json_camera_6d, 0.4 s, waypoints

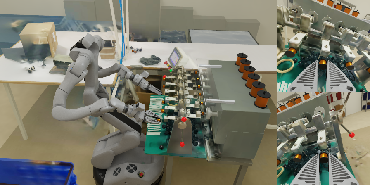R 133 190 1683, 89 34 30, -9 79 -60, 28. L 168 2 1949, 87 50 6, -10 28 -95, 28. Camera 1341, 0 -83 -56
{"right": {"position": [0.133, 0.190, 1.683], "rotation": [0.443, -0.510, -0.738, -0.092, 0.793, -0.603], "gripper": 0.028}, "left": {"position": [0.168, 0.002, 1.949], "rotation": [0.491, -0.820, -0.294, -0.098, 0.283, -0.954], "gripper": 0.028}}

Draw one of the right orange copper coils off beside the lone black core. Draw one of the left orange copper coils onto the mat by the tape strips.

{"right": {"position": [0.128, 0.191, 1.683], "rotation": [0.439, -0.510, -0.739, -0.098, 0.791, -0.604], "gripper": 0.017}, "left": {"position": [0.163, 0.005, 1.950], "rotation": [0.496, -0.817, -0.292, -0.099, 0.281, -0.954], "gripper": 0.017}}
